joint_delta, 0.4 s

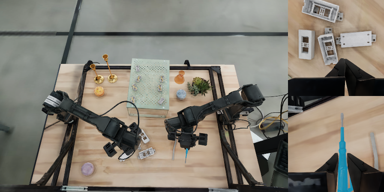R joints 15 97 62 -53 -37 -58, -172 -202 97, -58 -11 -80, 21 94 -28, 12. L joints -24 108 89 -63 0 27, -158 107 131, -6 -16 -99, -63 77 -8, 0. Camera -310 10 1022, 42 1 -91, 1 -100 -1

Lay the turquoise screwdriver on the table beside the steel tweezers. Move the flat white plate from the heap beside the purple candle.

R450591456601500439488
